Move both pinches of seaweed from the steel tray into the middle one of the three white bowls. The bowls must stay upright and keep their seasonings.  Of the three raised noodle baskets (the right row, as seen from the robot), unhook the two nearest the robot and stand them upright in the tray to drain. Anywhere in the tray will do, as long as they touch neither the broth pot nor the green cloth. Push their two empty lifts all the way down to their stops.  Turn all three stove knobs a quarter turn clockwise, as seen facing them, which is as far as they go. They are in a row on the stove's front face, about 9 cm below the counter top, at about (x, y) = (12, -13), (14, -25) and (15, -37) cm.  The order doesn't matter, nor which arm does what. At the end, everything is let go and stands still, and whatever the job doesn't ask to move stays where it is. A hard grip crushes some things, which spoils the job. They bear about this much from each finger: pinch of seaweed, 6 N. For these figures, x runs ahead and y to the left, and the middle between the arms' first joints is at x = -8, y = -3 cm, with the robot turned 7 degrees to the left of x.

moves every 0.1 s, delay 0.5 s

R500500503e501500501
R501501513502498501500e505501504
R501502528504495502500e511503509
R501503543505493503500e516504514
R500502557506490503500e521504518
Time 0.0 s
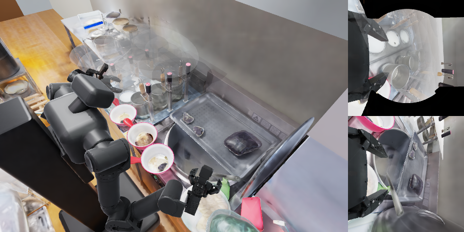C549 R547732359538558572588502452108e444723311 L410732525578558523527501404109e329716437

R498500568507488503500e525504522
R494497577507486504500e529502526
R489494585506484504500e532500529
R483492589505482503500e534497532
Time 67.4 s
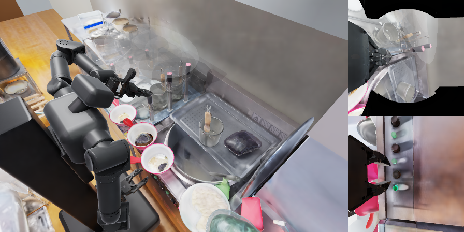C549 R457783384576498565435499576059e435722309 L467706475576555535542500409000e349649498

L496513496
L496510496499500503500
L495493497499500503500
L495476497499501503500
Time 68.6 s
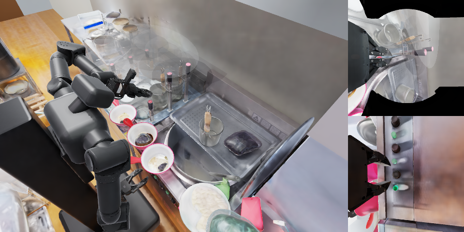C549 R457783384576498565435499576059e435722309 L466702481576551539547498412015e345650496

L501498499
L501498500
L500498500
L500498500
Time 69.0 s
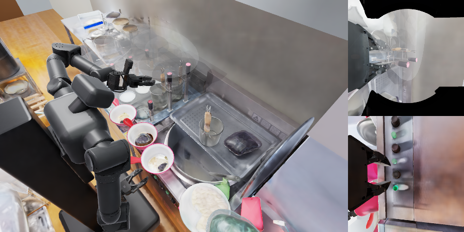C549 R457783384576498565435499576059e435722309 L469691496578537550557492418045e341651495

hold
hold
hold
L508506510
L516512522
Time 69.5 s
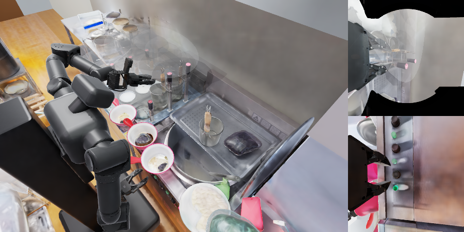C549 R457783384576498565435499576059e435722309 L468691496578537550556491418046e340651495

L512513521
L512513520
L516515523
L512513520
L512514521
L516516524
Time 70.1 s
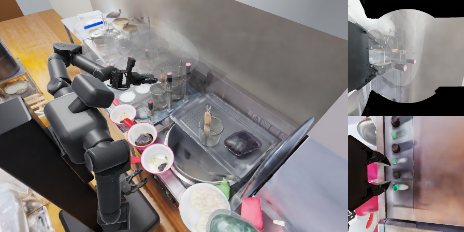C549 R457783384576498565435499576059e435722309 L474693503579536550556491418046e344651496

L512514520
L511511513
L513509511
L510507508500499501460
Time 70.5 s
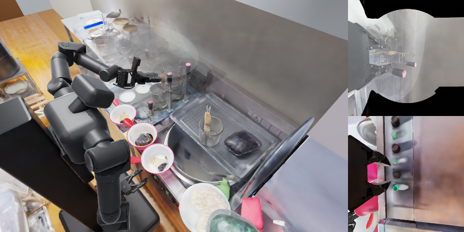C549 R457783384576498565435499576059e435722309 L479697510579536549556491417046e349650498

L506505505500499500460
L504503503500500500465
L503503500500501501484
L502500498500500502487
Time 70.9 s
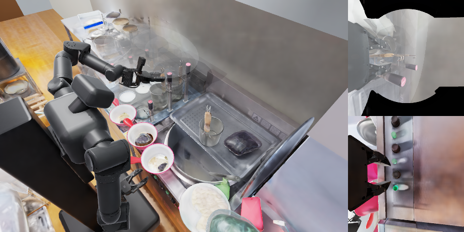C549 R457783384576498565435499576059e435722309 L485702517579536550556491418046e354650499

L500497498500499503487
L500492497501500502487
L500487498501500499490
L501481499500498497490
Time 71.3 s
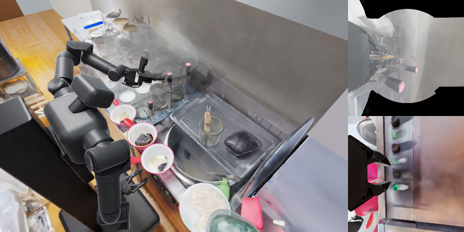C549 R457783384576498565435499576059e435722309 L486703519578537551558492419014e357650499

L501477500500498497490
L501473499
L501471499
L501480499
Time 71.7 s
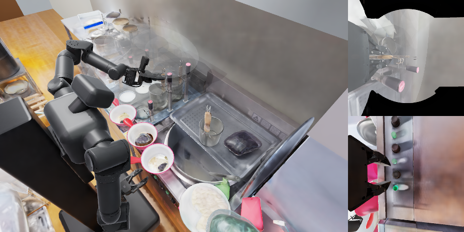C549 R457783384576498565435499576059e435722309 L485702519576539552558494419014e357649499

L501490499
L501497499
L501497499
L501497499
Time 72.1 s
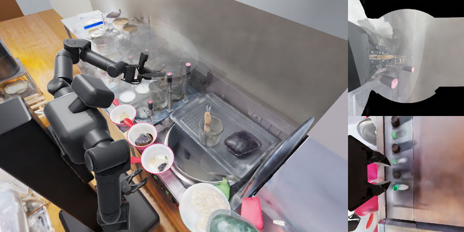C549 R457783384576498565435499576059e435722309 L485693519576538553560492420014e356647499

L501497499
L501497499
L501498499
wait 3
L497477503
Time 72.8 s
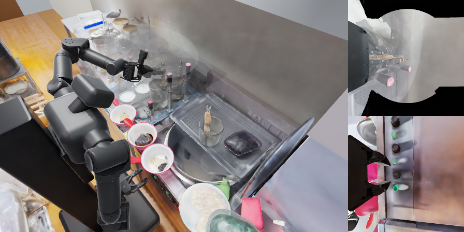C549 R457783384576498565435499576059e435722309 L485691519576537553560492420014e355646499

L493456506
L490446496501501499490
L487451485501503499490
L486457472501505500490
L485460468501505500490
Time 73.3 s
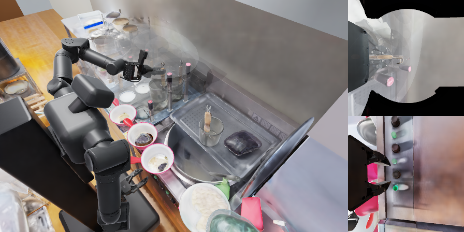C549 R457783384576498565435499576059e435722309 L485689519576538553560492420014e353645498

L486460465501505500490
L487461465501505500490
L491463463501506499490
L494465460500506499490
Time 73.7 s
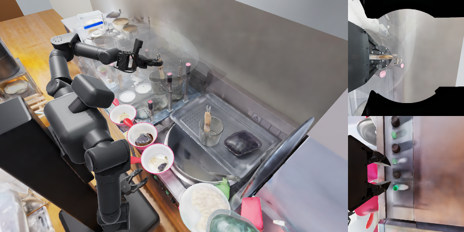C549 R457783384576498565435499576059e435722309 L480669512578538549556492417014e347641496

L498473462500506499490
L501477467502507499490
L501483470501507500490
L503484471500506500490
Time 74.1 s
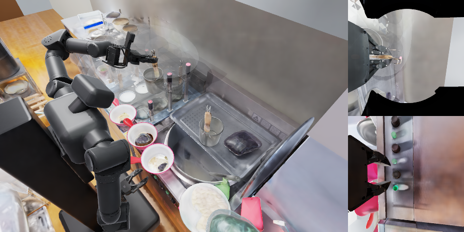C549 R457783384576498565435499576059e435722309 L475654497582538543549493413015e342637494

L505486469501506500490
L506487469501506500490
L511492470500507501490
L516495470500507501490
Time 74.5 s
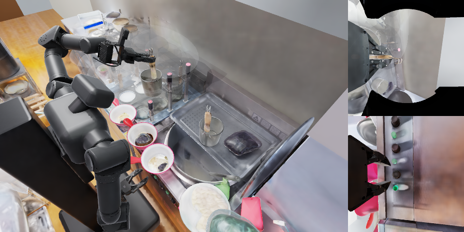C549 R457783384576498565435499576059e435722309 L475645481586538534540492409014e343632493

L516496476500506500490
L520501479500507500490
L525506481500507501490
L521507486500505501490
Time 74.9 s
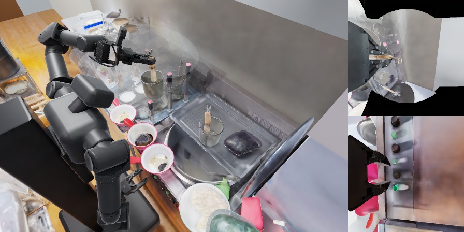C549 R457783384576498565435499576059e435722309 L478640467589538525530493405014e348627492

L522510490500506501490
L528513490499508501490
L523513494499506501490
L524515497500505501490
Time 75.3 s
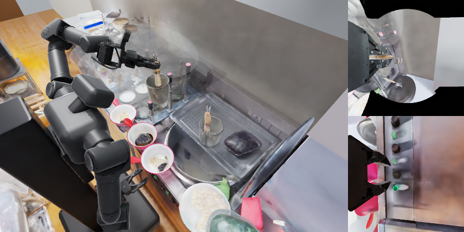C549 R457783384576498565435499576059e435722309 L487640455592538514518494402014e357621492

L529516496500506501490
L530519496499507502490
L530519497499506501490
L532520498500506501490
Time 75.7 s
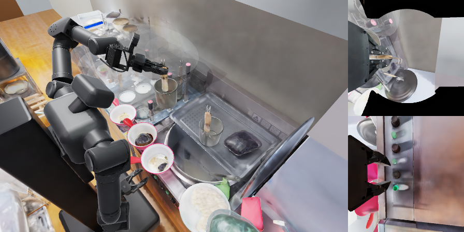C549 R457783384576498565435499576059e435722309 L495643450593538505508494401014e365620492

L532522497500506502490
L520515502500503502490
L519515502499504501490
L527518499500506500490
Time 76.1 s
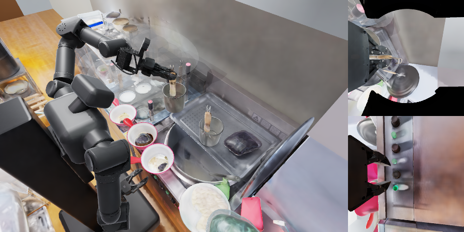C549 R457783384576498565435499576059e435722309 L507649446593537494496494400014e374620493

L527521500500505501490
L519527501500504502490
L516532503500503501490
L514538502499503501490
